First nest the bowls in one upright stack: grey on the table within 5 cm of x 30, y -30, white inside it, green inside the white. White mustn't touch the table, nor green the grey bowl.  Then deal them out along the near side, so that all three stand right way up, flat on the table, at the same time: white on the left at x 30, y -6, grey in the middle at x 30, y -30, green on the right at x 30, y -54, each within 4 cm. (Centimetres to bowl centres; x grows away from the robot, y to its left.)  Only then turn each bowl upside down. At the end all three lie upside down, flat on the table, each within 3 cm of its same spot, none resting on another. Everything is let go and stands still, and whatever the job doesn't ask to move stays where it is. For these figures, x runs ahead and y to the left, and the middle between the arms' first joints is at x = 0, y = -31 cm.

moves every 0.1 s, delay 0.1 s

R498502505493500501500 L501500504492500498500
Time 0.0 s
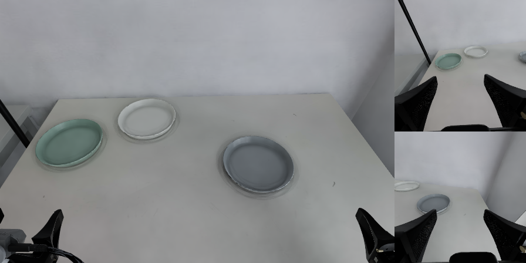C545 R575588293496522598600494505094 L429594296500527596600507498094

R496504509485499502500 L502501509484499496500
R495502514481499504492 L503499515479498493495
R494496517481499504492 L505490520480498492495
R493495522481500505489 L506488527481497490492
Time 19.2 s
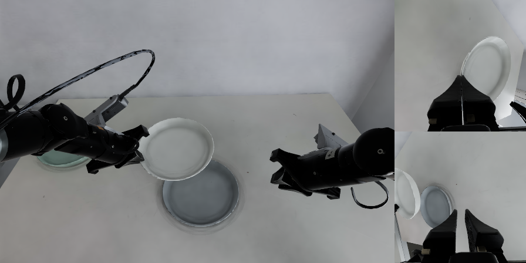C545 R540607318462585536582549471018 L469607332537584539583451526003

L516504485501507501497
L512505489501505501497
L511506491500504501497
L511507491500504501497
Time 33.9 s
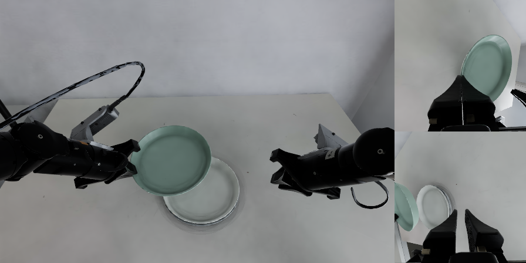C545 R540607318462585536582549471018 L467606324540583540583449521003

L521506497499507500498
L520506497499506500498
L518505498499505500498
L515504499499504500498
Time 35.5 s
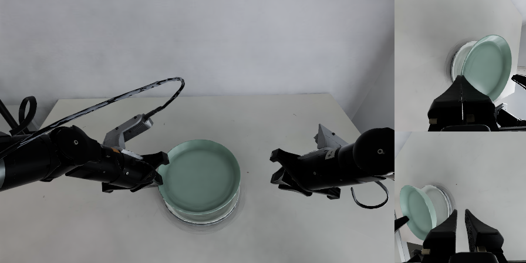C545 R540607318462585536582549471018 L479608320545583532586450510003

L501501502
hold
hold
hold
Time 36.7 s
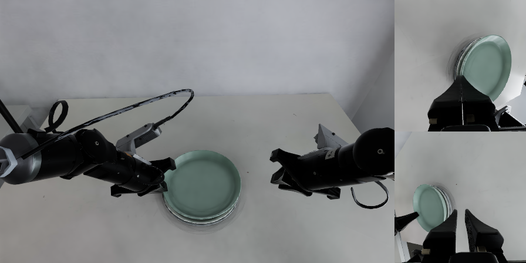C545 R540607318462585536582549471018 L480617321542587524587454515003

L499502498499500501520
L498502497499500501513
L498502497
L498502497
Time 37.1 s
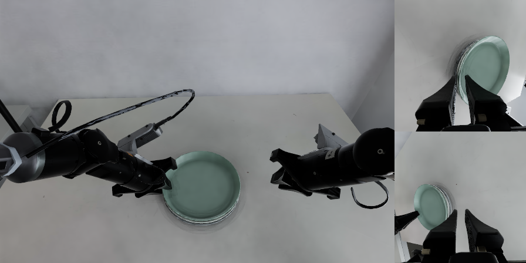C545 R540607318462585536582549471018 L481617322542587525587454515021

L498502497
L498502497
L497487497503501499500
L497471497507500496500
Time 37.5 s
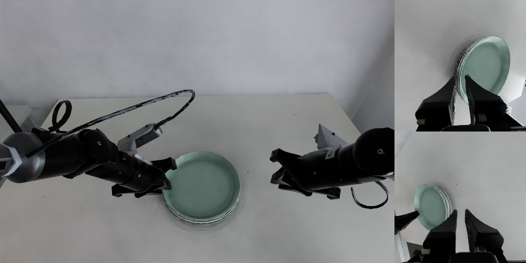C545 R540607318462585536582549471018 L480617322542587525588454515021

L497473497507500496500
R485500502500495500500 L484480495504497498500
R472500504500491500500 L471488494502494500500
R464499507500489500500 L466490494501493501500
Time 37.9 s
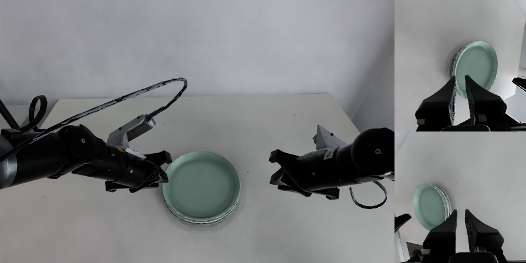C545 R538608318462586534584548473018 L477609321544584532586450514021

R473496506501492500500 L477494495500496501500
R478495505501493500500 L480498496499496501493
R480495504501494501500 L480500495499495501493
R479495504501494501500 L479501495498495501500
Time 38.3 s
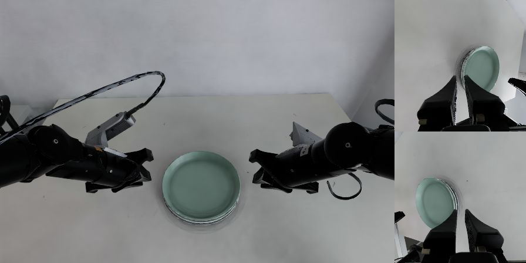C545 R530608320460586530586547480018 L469607321541584536585451518015

R481495502501494501500 L482501496498495501500
R483495502501495501500 L485502496498496500500
R485494501501496501500 L487502496499497500500
R486494501501496501500 L489502496499497500500
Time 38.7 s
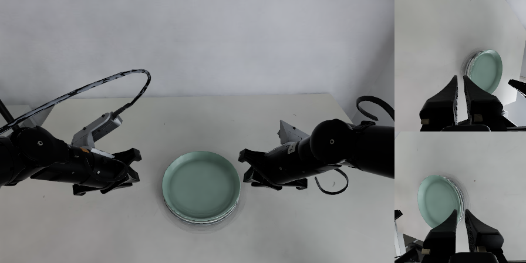C545 R526609321459586529587547484018 L464607320538585537585452522015

R487493501501497501500 L490502497
R487493501501497501500 L490501497498497500500
R488493501501497501500 L492502497
R491494500 L495502497
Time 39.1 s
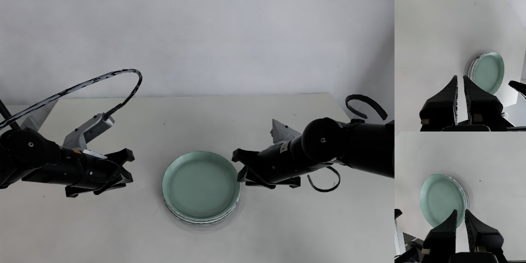C545 R523609321458586528587547487018 L461606320537585538585452524015

R494494500 L497502497
R495493500 L498502497
R495493500 L498502497
R495493500 L498503497
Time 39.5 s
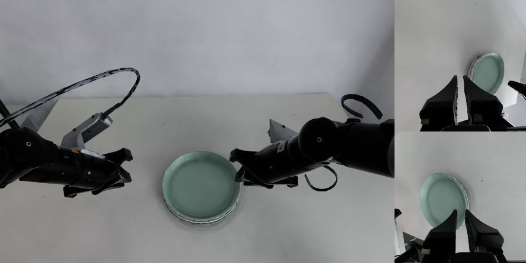C545 R522609321458586528587547487018 L461606320537585538584452525015

R495493499 L499502497
R497494499 L499501498
R498495500
R499496500
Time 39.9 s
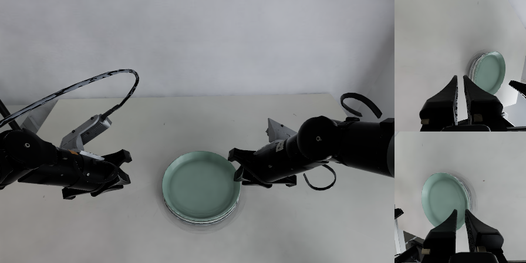C545 R521608321457586527587547488018 L460607319537585537584453526015

R499497500
R500497500
R500498500
hold
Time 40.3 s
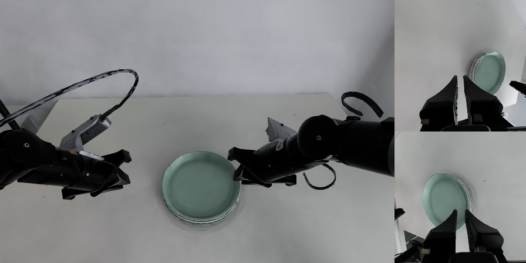C545 R521608321457586527587548488018 L460607319537585537584453526015

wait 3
R504507500498501499500
R508514499496502498500
R508514499496502498500
R506518499495502497500
R504521498494501497500
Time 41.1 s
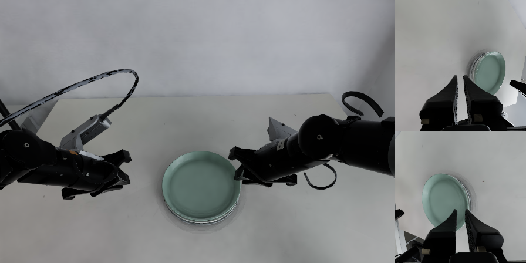C545 R522609322457586527587547486018 L460607319537585537584453526015

R503521498494500497500
R503519499495500497500
R502515500497500498500
R500512501498499498500
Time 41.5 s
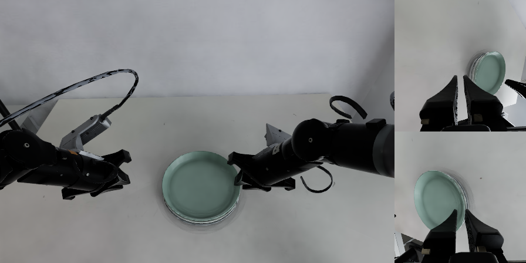C545 R522614321460589523588544484018 L460607319537585537584453526015

R498510502
R495509503498498499500
R495507503
R497506502
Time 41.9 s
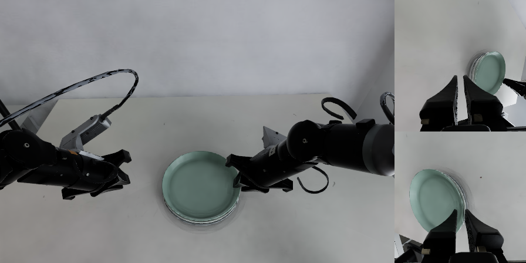C545 R521615322460589521589543484018 L460607319537585537584453526015

R499505499
R500504499
R500504499
R500504499
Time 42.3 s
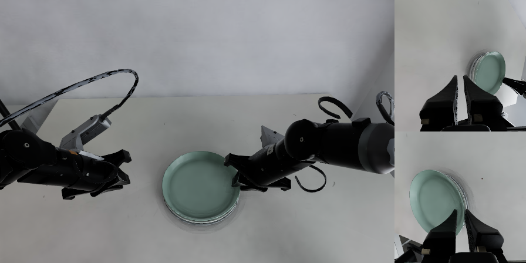C545 R521616322460589521589543484018 L460607319537585537584453526015

R500503499
R500502499
hold
hold
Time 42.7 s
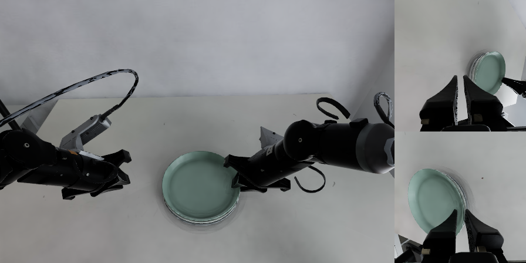C545 R521616322460589520589543484018 L460607319537585537584453526015

hold
R500500499500500500483
R500500499500500500483
R500500499500500500495
hold
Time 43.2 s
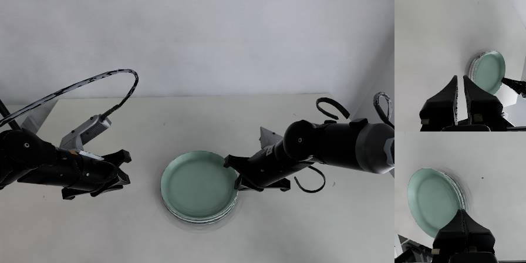C545 R521617322460590520589543485003 L460607319537585537584453526015

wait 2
R500485500504500502498
R501470500508500504498
R501473500507500503498
R516479501506498500498
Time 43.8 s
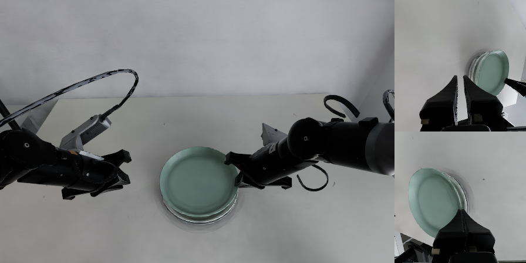C545 R521610322458587525588546487003 L460607319537585537584453526015

R531486501505496497498
R533490502505496497498
R537493503505495496498
R541496503504495495498
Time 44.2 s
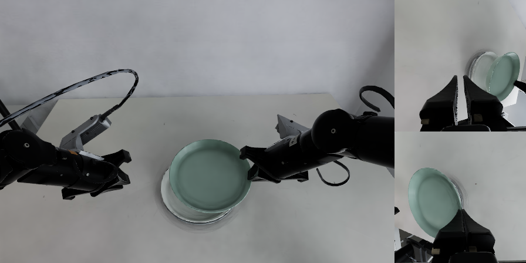C545 R530607322459587527589544493003 L460607319537585537584453526015

R542498502503495495498
R543499501502495495498 L515502502500505500500
R543499501501495496498 L529504504500510500500
R541500500501496496498 L537505507500512499500
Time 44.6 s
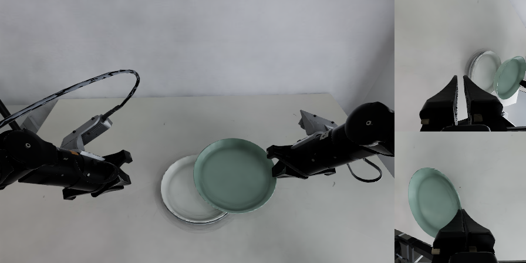C545 R544606323462589527592539500003 L463608319538586534585453523015

R541501500501496497498 L541505510501512499500
R542503499500496497498 L542504512502512499500
R540504499499496498498 L541503511502511499500
R540506498498496499498 L527501509502507499500
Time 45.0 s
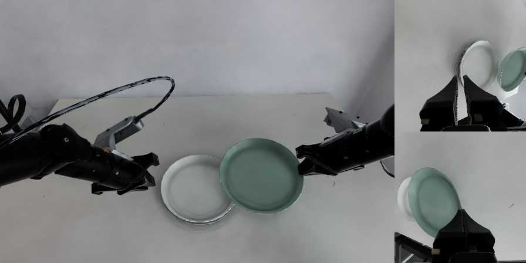C545 R558606324465590527594535505003 L476610320544586527587452511015

R539508499498496500498 L514499507502503499500
R536508500498496501498 L506497506
R523506501498497502498 L504496505
R518506500497498502498 L503496505
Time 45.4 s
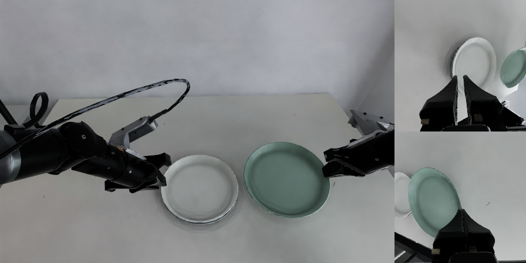C545 R571608324466591526594533509003 L479611320545586526587452509015

R515506500497498503498 L503496505
R515506499497498504498 L503497504
R512505499497498504498 L502498503
R509504498498499504498
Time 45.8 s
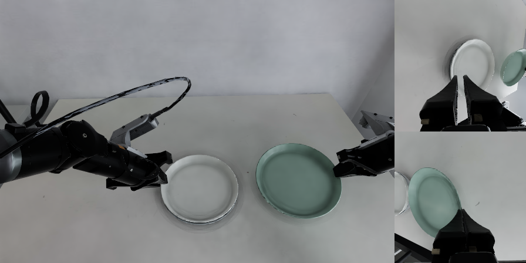C545 R577610325466591524594533510003 L480610322545585527587451508015

R506504498498499504498
R505503498498499504498
R505503498497499504498
R504503498497499504498
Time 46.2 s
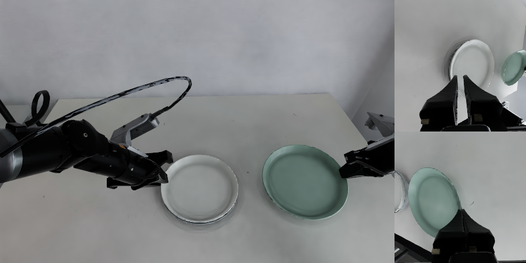C545 R581611325465591524594533511003 L480610322545585527587451508015

R503502498497500504498
R500502497498500504498
R498501497498500503498
R496501497498499503498
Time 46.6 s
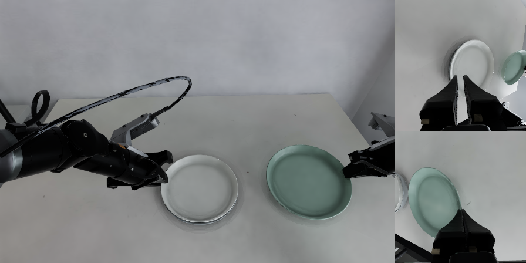C545 R582612325465591523594533512003 L480610322545585527587451508015

R496501497498500504498
R496501497498500504498
R496501497497500504498
R496500497498500503498
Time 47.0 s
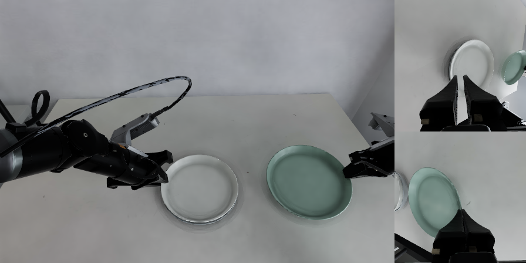C545 R582612325464590523593535512003 L480610322545585527587451508015

R497500498
hold
hold
hold
